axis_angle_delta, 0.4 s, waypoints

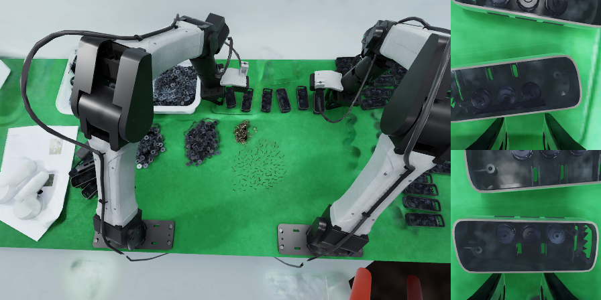R 387 -299 16, 4 22 -98, 100 -5 3, 27. L 400 29 15, 0 -20 -98, -100 -4 0, 28. Camera 6 -18 604, 35 4 -93, 3 -100 -3

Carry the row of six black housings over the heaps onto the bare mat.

right position: 0.1 2.6 -0.2; rotation: 1.00 0.03 0.07 9.1; gripper: 2.6
left position: -0.3 -3.0 0.6; rotation: -0.99 0.00 -0.15 9.1; gripper: 2.7
